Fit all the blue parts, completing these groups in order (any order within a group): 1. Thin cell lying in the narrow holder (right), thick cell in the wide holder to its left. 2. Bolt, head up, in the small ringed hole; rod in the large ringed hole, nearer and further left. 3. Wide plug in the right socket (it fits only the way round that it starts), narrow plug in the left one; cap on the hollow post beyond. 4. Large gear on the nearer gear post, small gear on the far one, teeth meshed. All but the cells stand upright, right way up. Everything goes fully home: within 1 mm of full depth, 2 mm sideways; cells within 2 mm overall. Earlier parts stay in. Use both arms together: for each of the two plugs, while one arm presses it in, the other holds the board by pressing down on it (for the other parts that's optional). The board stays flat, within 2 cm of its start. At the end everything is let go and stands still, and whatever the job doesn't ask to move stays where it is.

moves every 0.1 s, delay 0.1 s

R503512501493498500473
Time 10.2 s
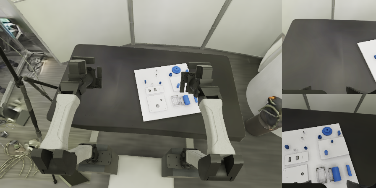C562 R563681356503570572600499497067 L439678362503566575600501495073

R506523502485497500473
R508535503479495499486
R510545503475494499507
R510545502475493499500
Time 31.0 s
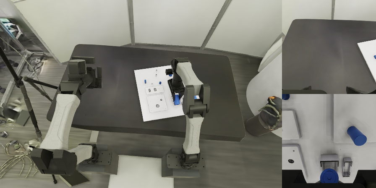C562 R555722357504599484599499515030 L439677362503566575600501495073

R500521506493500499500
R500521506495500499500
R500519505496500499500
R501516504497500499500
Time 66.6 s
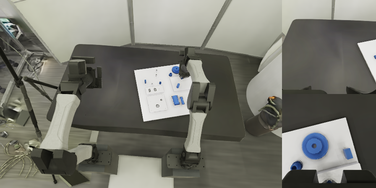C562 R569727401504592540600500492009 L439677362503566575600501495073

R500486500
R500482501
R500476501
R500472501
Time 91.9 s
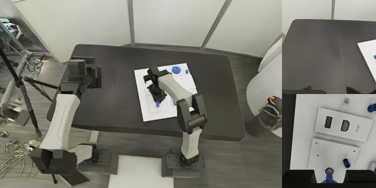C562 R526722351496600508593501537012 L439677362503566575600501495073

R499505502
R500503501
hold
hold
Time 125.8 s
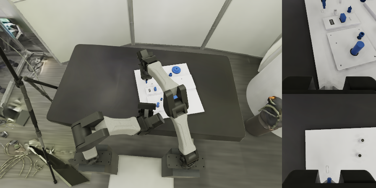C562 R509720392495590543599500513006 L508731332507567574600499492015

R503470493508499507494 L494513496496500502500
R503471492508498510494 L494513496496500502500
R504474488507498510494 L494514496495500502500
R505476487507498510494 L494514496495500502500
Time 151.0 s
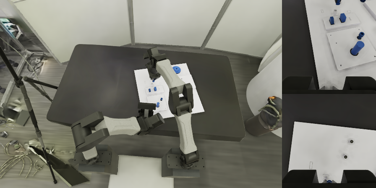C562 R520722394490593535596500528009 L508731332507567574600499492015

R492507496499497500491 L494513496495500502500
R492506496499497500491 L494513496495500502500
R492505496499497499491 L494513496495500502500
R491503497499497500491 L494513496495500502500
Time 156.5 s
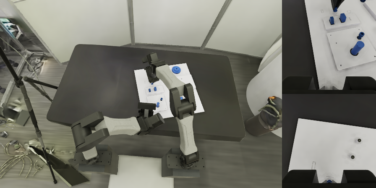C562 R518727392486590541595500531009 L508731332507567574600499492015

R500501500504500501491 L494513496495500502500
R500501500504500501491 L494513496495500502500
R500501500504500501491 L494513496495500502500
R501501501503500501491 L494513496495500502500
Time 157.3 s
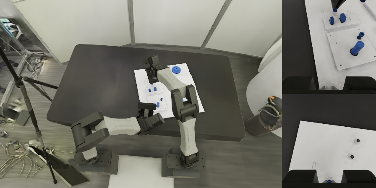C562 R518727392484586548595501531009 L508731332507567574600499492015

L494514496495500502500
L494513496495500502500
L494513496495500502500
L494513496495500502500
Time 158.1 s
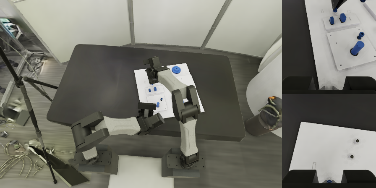C562 R518727391483585550595501531009 L508731332507567574600499492015

L494514496495500502500
L494513496495500502500
L494513496495500502500
L494514496495500502500
L494513496495500502500
R500500500 L494513496495500502500
L494514496495500502500
R501499500500500500516 L494513496495500502500
R501499500500500500516 L494513496495500502500
R500498500500500500515 L494513496495500502500
R499493504 L494514496495500502500
R498485505503500501500 L494514496495500502500
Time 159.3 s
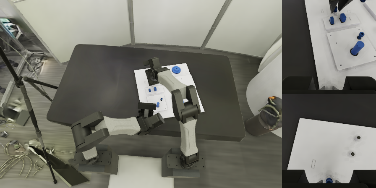C562 R519728390484586549595501531025 L508731332507567574600499492015

R498479505504500501500 L494513496495500502500
R498467506505500502500 L497507497495500502500
R499455506506500502500 L500501499495500502500
R498442509507500502500 L501491499495500502500
R496428515510500503500 L503481500496500501500
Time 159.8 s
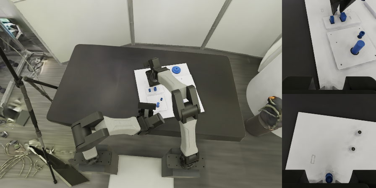C562 R520727386485589543595500531025 L507731331504570571600503491015

R502428523512501504500 L505469503
R509433529514501504500 L508457506500499495500
R523446532514504504500 L505457512502498492500
R535456533513507503500 L499463516503498492500
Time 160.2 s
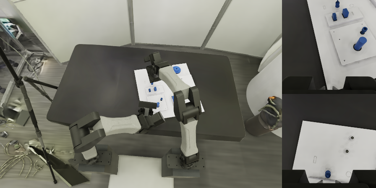C562 R522718390485587547596500529025 L506724330504572569599504490015

R528461528512506503500 L496476514502499495500
R527461530513506503500 L490481512
R528462533513506503500 L485482511
R534463536514508502500 L479481513
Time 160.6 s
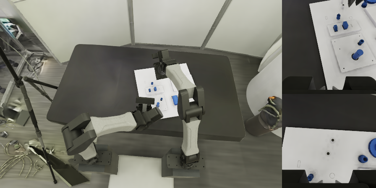C562 R532717395489586550598500522025 L504719334505570571600501492015

R528466533513506502500 L483486509
R529473530511507501523 L477485510500500500500
R530476531510507501523 L470482512
R536478535511509501511 L463476516501500501500
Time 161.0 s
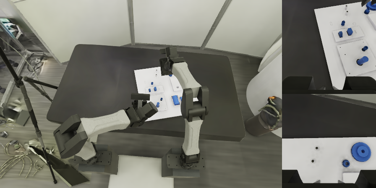C562 R542713401492582557599500514051 L497714337505570571600500493015

R531481530509507501500 L472480513
R530485527508508501500 L473482511500501501540
R528487528509508501500 L468483511499501502540
R531487531510509501500 L463479513500501502540
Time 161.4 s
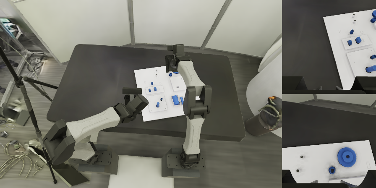C562 R551714407496580560600500507047 L487708342504569572600500495050

R527486526508507501500 L473482511501502501524
R522492523507506501500 L473483510500503501511
R516498521508504500500 L469483510499502502500
R514504521507504500500 L464479513
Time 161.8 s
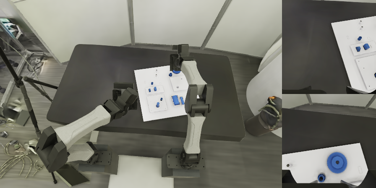C562 R558716413499576565600501501047 L476702346503569572600501496073

R512505513504503500500 L475480510
R513512508501503501500 L477476512502503500500
R513515507501503501500 L475472514502503499500
R513517508502503501500 L469465519503502498500
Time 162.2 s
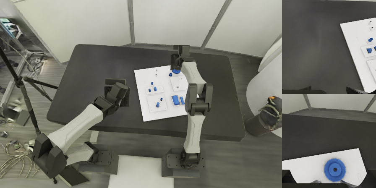C562 R560720415500575566600501500047 L467700348501571571600502496073

R511513506501503500500 L479466516504503498500
R508506504 L480466515505504498500
R507499505 L476467515504504499500
R506495506502502500500 L470464518504503499500
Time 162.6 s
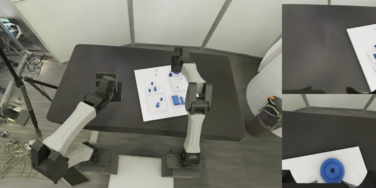C562 R561724415500576565600501499047 L456693353501570571600502497073

R505495506502502501500 L478467515505503499500
R505495506502502501500 L480468514505504499500
R505495506 L480471512503503499500
R504495506 L479471513504502499500
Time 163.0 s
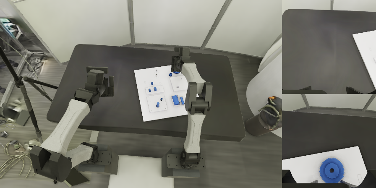C562 R562725415501576565600501498047 L449687356501569572600501497073

R502493506 L482473514504502499500
R500491506503500500500 L487481511502503500500
R500491506 L489483509502503500500
R500494504 L491484508
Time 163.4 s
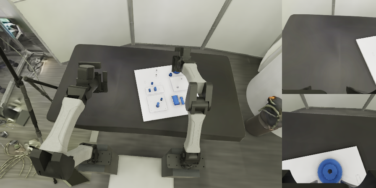C562 R562724416501575566600501497047 L444683359502567574600501496073

R500496502 L491484507
L491484508
L491485507
L491485507
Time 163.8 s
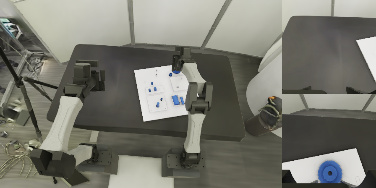C562 R562723417501575567600501497047 L442681360503567574600501495073

L491485507
L493486506
L495488505
L497489504
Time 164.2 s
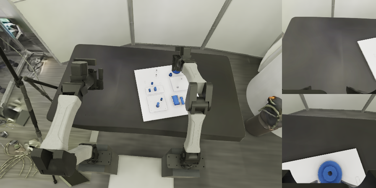C562 R562723417501575567600501497047 L440680361503567574600501495073

L497490504
L496490504
L496490504
L497491503
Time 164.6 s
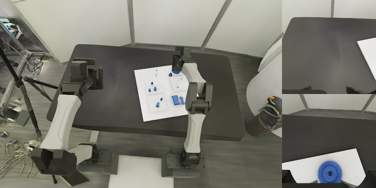C562 R562723417501575567600501497047 L440678362503566575600501495073

L499495502
L499498501
hold
hold
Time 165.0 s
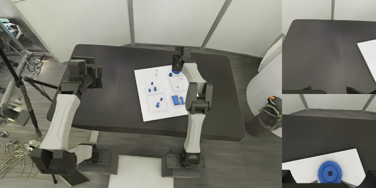C562 R562723417501575567600501497047 L439678362503566575600501495073

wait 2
R501502504
R501505508
R502506511
R502510511
R502516507
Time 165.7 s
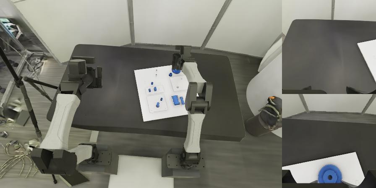C562 R562722420501573569600501497047 L439677362503566575600501495073

R502518505
R502518505
R502516506
R502513504
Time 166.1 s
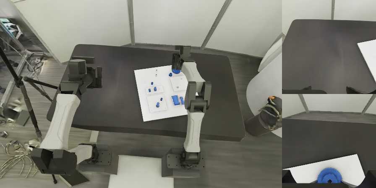C562 R563725422501573568600501497047 L439677362503566575600501495073

R501511502
R501510501
R501509501
R501509501
R501509501
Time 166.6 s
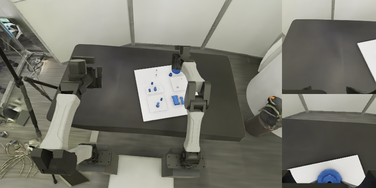C562 R563726422501573568600501497047 L439677362503566575600501495073

R501509499
R501507498
R501503499
hold
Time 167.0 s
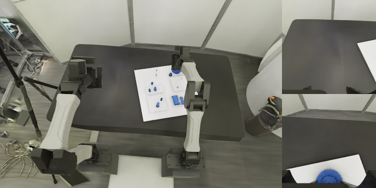C562 R563728422501574567600501497047 L439677362503566575600501495073

hold
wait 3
R500500500500500500460
R500500500500500500460
R500500500500500500468
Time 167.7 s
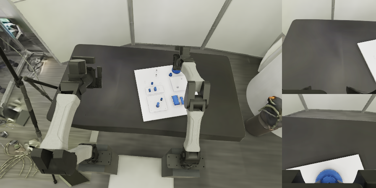C562 R563728422501574567600501497029 L439677362503566575600501495073

R500500500500500500472
R500500500500500500472
R499500500500500500472
R500493500
R500486500
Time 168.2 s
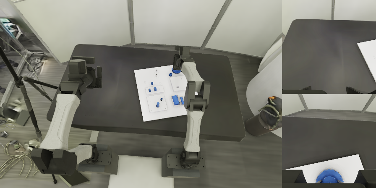C562 R563727421501575566600501497029 L439677362503566575600501495073

R500474501
R500465503
R500458504503500499490
R500454504504500499490
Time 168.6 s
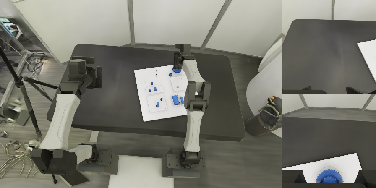C562 R563720421501577564600501497029 L439677362503566575600501495073

R493458502505500500490
R486464499505499500490
R475471492506497500490
R467470490508496500490
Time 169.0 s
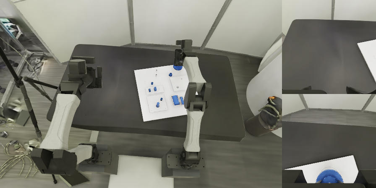C562 R562716421501576565600501498029 L439677362503566575600501495073

R455471485510493501490
R448474482511491501490
R452479480510491502490
R454483478509491502490
